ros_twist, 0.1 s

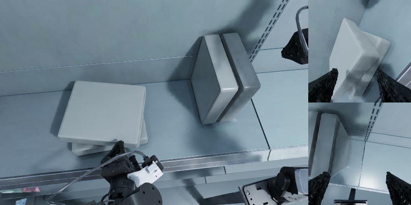R 280 -358 313, 48 1 -88, 0 -100 -1, 94. L 195 102 121, 88 -17 -45, -48 -32 -82, 66. Camera 43 60 677, 45 -11 -89, -24 -97 0

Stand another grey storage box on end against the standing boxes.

right_twist: {linear: {x: 0.000, y: 0.000, z: 0.000}, angular: {x: 0.00, y: 0.00, z: 0.00}}
right_gripper: {position: 0.094}
left_twist: {linear: {x: 0.027, y: 0.055, z: 0.004}, angular: {x: 0.30, y: -0.04, z: 0.00}}
left_gripper: {position: 0.066}
